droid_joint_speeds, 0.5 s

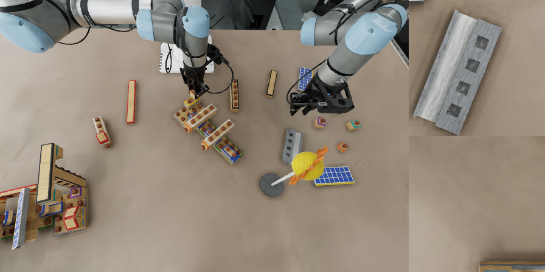R joints 18 -41 92 -99 103 -52, 313 27 80, 0 0 -100, 78 62 0, 32. L joints -49 -102 -111 -91 -122 -50, 459 390 152, 0 0 -100, -2 -100 0, 43. Camera 800 5 697, -43 7 -90, 6 100 5

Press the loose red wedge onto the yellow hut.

[0.00, 0.00, -0.02, 0.02, 0.00, 0.00, 0.99, 0.00, 0.00, 0.00, 0.00, 0.00, 0.00, 0.52]
